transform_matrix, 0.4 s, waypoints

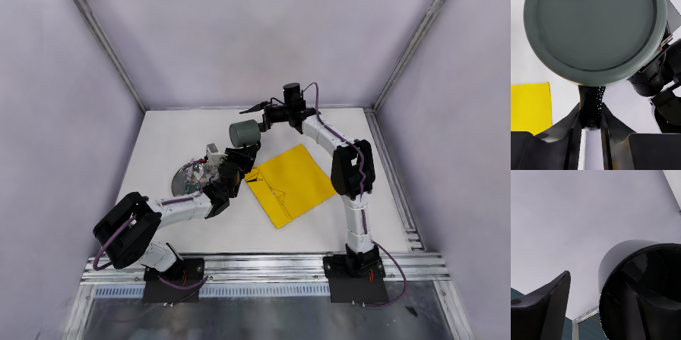R 462 57 242, 11 97 -23, -62 -11 -78, 45. L 361 30 203, 97 -21 -9, 3 -27 96, 15. Camera -110 14 855, 51 1 -86, -1 -100 -2
right matrix: 0.776 -0.621 0.108 0.462 -0.226 -0.114 0.967 0.057 -0.589 -0.775 -0.229 0.242; gripper: 0.045
left matrix: 0.222 0.027 0.975 0.361 0.940 -0.270 -0.207 0.030 0.258 0.962 -0.085 0.203; gripper: 0.015

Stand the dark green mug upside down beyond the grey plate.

right matrix: 0.781 -0.616 0.100 0.468 -0.221 -0.124 0.967 0.028 -0.584 -0.778 -0.233 0.229
left matrix: 0.211 -0.003 0.977 0.358 0.942 -0.267 -0.205 0.038 0.262 0.964 -0.053 0.226; gripper: 0.000
